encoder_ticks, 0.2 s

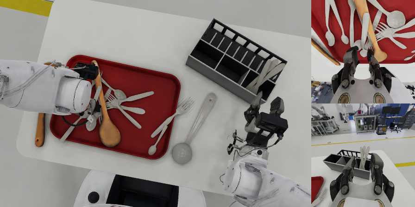R joints -29 -36 -29 -100 29 40 -81, 446 -287 199, 100 -10 2, -10 -99 -4, 44. L joints -10 -61 59 -97 -61 29 -11, 320 230 56, 0 0 -100, 2 -100 0, 24. Camera 227 -11 998, 16 4 -99, 22 -98 0
1713,1635,1720,910,2378,2506,1122,44,1935,1355,2714,941,1353,2375,1919,24

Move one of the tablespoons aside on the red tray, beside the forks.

1714,1635,1720,910,2378,2506,1122,45,1969,1340,2713,978,1355,2361,1923,23
